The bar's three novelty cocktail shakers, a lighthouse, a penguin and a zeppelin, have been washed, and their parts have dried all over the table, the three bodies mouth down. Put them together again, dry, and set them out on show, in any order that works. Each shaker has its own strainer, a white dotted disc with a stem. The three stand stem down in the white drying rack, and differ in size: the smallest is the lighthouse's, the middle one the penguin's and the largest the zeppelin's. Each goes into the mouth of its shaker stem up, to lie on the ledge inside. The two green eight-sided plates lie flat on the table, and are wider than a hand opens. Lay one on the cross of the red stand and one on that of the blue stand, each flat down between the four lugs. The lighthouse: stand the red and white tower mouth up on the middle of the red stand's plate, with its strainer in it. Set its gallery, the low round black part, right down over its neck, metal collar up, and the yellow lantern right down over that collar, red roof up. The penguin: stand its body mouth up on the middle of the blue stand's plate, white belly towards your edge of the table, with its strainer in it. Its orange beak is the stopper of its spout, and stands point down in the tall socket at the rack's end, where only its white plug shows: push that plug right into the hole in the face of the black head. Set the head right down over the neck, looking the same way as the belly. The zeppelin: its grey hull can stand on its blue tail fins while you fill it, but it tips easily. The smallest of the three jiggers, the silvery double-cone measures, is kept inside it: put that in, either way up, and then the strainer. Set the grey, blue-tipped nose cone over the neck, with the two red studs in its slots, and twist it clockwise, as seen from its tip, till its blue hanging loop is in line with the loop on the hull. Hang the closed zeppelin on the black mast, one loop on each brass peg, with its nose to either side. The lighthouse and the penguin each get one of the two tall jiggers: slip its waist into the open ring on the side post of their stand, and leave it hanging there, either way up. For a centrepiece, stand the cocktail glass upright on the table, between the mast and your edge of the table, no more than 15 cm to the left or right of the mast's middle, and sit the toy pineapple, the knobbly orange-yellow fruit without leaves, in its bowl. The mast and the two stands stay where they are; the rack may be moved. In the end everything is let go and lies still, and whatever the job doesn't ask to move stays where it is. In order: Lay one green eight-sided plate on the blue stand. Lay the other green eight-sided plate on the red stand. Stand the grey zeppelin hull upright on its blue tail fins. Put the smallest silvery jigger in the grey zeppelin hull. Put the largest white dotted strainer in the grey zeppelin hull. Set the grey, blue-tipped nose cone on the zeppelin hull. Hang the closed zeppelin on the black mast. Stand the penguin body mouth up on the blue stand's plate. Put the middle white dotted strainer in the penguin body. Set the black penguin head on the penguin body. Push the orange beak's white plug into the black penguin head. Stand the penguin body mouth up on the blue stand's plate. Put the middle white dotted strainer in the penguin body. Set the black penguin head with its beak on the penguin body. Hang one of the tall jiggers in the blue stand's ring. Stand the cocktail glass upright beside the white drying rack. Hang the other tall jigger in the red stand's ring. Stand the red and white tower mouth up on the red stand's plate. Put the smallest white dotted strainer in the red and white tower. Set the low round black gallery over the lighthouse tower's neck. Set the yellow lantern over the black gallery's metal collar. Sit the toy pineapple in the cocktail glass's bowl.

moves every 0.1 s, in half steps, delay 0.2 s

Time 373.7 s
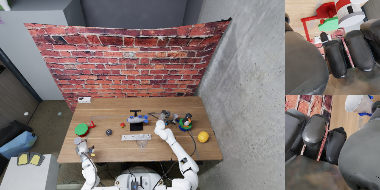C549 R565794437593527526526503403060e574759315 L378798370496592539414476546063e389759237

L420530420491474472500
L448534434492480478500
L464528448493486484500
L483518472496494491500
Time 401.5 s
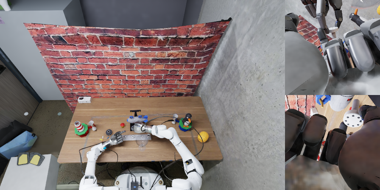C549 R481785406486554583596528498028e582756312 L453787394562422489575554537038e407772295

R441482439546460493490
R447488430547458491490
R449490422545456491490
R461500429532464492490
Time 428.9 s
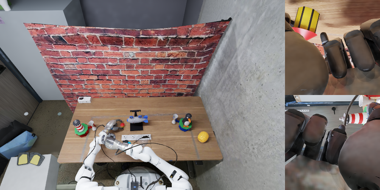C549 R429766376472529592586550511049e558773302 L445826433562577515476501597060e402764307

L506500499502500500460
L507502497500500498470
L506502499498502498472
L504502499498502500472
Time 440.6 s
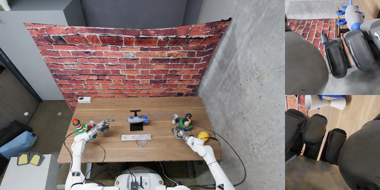C549 R583801401546557568579508440091e610736271 L433772406590461480541560568068e391763296

R614534470495514493500 L600534451458518455500
R614532470497514493500 L579528461468514465500e532522482
R614530470500514492500 L559522473477510475500
R615528475502514492500 L529516490488504489500
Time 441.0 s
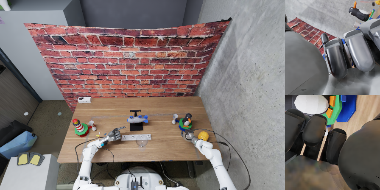C549 R608808395555557561574502432091e610734267 L455778395566426486572556541068e400770291

R617526479502514492500 L508512502
R596518489504512493500 L496504509
R572512498506510493500 L496502509
R535508501503504496500 L496502509
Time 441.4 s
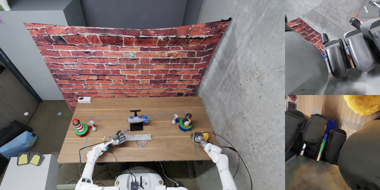C549 R630812392563552557567499426091e610735265 L459780392561422489576554536068e402772289

R510504500 L494502509
L496504507
L497502505
hold
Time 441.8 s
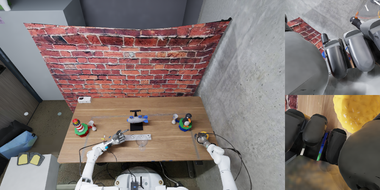C549 R634813392565550557566499425091e610736265 L459780393562422489575555537068e402772290

hold
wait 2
R511508506
R518514512
R523516517
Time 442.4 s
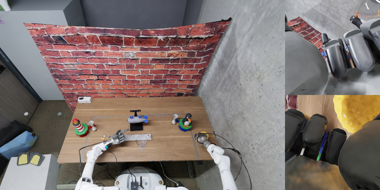C549 R634813392565550557566499425091e610736266 L459780393562422489575555537068e402772290

R522514521
R519510518
R515506515
R513506515
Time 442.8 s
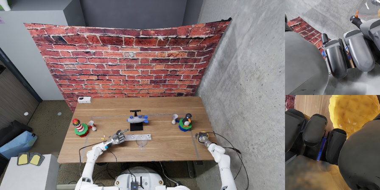C549 R639817395565550557566499425091e609737271 L459780393562422489575555537068e402772290

R513508515
R510508512
R506506509
R503502505502502500460
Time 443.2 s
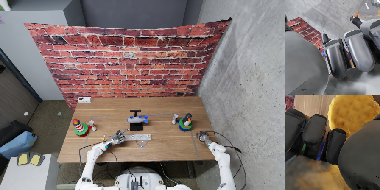C549 R641818398565550557566499425091e609738274 L459780393562422489575555537068e402772290

R502500502502502500460
R500500500500500500460
R498500500500500500460
R498500502500500500460
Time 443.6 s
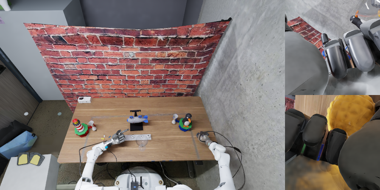C549 R642819398566550557566499425074e608739275 L459780393562422489575555537068e402772290

R498492500
R498486500
R500476500
R500472500
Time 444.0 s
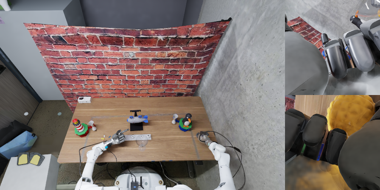C549 R642818398566550557566499425074e609738275 L459780393562422489575555537068e402772290

R500470500
R500470500
R500482500
R500494500e498506498
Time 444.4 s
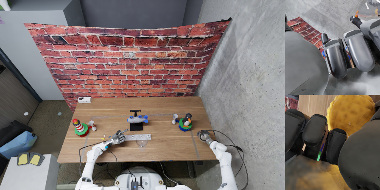C549 R642812398566550557566499425074e610736274 L459780393562422489575555537068e402772290

Re496508497
hold
R499494504
R500496502
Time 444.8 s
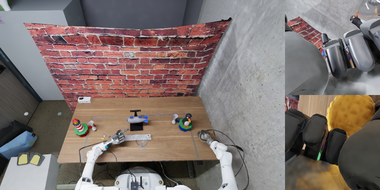C549 R642812398566550556566499425074e610736273 L459780393562422489575555537068e402772290

R500496502
hold
hold
hold
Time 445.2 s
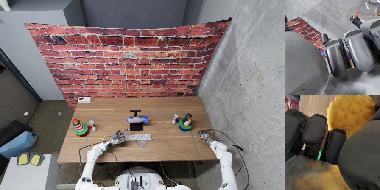C549 R642811398566550557566499425074e610737273 L459780393562422489575555537068e402772290

R491488504505504507490 L502500498
R480478508510508512490 L502500498502502502500
R467468510512512521490
R460462508515516528490
R458452506518516530490
R457450501518516532490
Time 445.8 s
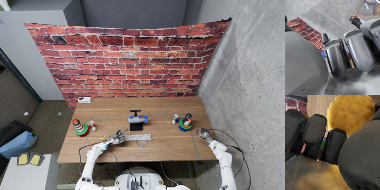C549 R636804401563554556558515420074e609739269 L459780393562423488575555537068e402772290

R456446495516514534490
R455440493516514534490
R453434488516512534490
R450432484514510533490
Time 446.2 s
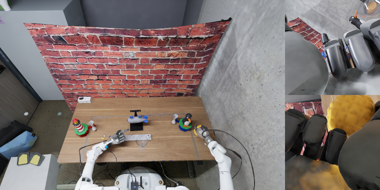C549 R626793401555562556543537418074e605745262 L459780393563423488575555537068e402772290

R443426478514508533490
R436422475513506535490
R418432479509502535490
R407440487506500532490
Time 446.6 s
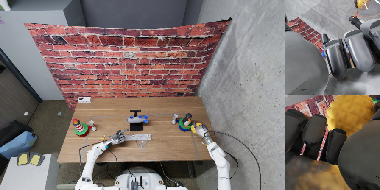C549 R614777398541569560526554420074e601750255 L459780393563423488575555537068e402771290

R394460501500494531490e491508492
R389476512496492528490e498504508
R384500519491490525490
R377506522487488524490
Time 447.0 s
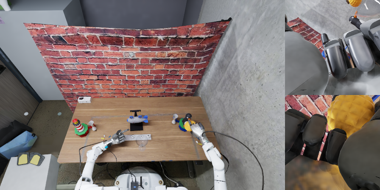C549 R594768397524576561514560421074e598753253 L459780393563423488575555537068e402771290

R378504518485486522490
R376504516484484519490
R378506510480482516490
R376504505481480514490e514490554
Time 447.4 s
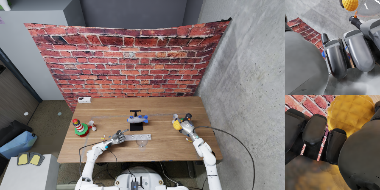C549 R570769401505584554512553416074e599754260 L459780393563423488575555537068e402771290

R378502500479480512490e515484554
R379506492478478510490
R379502483478476508490
R382498478476476505490
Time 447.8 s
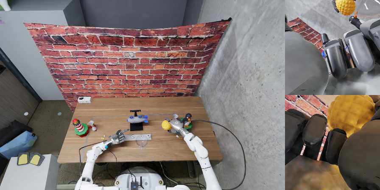C549 R546770400490591539520540411074e600753270 L459780393563423488575555537068e402771290

R384496470477474501490
R385494464477472501490
R390494457476470499490
R395496452476470497490e490484578
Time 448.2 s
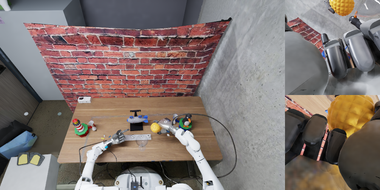C549 R522771393481596519535525410074e600751283 L459780393563423488575555537068e402771290

R404504448477470493490e485486573
R415516444475472491490
R438516455479478492490
R456516466485484495490
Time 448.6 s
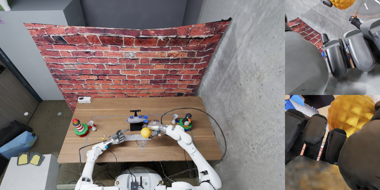C549 R504772382484599497554507416073e598750296 L459780393563423488575555537068e402771290

R478510485493494496490
R493504496
hold
hold
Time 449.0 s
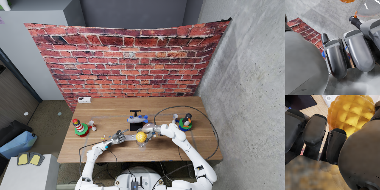C549 R498774378487599490560500420073e595750302 L459780393563423488575555537068e402771290

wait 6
R500520500497498504490
R500536500497496504490
R502536498
R500530498497498504490
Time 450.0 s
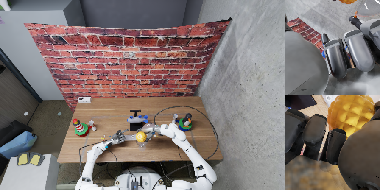C549 R498777378486598489561500421073e594751302 L459780393563423488575555537068e402771290

R500526500
R502528498495500503490
R500522498
R500518498
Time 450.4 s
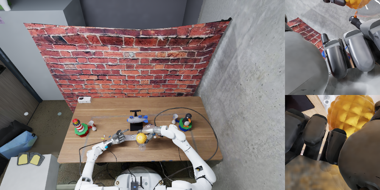C549 R498782378484598488561500421073e594752301 L459780393563423488575555537068e402771290

R500512498
R500512498
R500512500
R500512498
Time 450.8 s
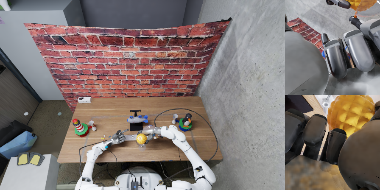C549 R498784378484598487561500421073e594753300 L459780393563423488575555537068e402771290

R500512498
R500508498500498500526
R500506498500498500526
R502502500500500500520
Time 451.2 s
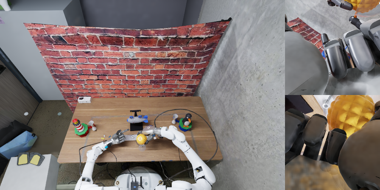C549 R498786378484598487562500421074e593753300 L459780393563423488575555537068e402771290

hold
hold
hold
hold
